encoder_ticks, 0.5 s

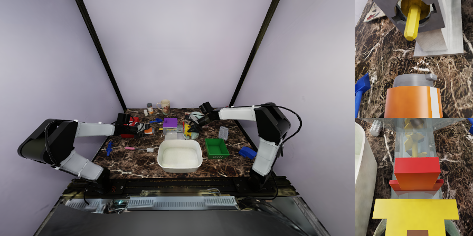R joints 33 106 74 -23 -39 -44, 323 -74 116, 3 76 -65, 100 -5 0, 42. L joints -11 85 38 0 39 67, 321 225 94, 39 -72 -56, -88 -13 -45, 48. Camera -170 14 643, 76 -1 -65, -1 -100 0
2419,3260,2886,1784,1602,1552,42,1922,3014,2484,2053,2493,2805,48

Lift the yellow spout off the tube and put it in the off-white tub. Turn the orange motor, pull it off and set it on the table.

2419,3260,2886,1784,1602,1552,31,1948,3113,2517,2004,2494,2618,37
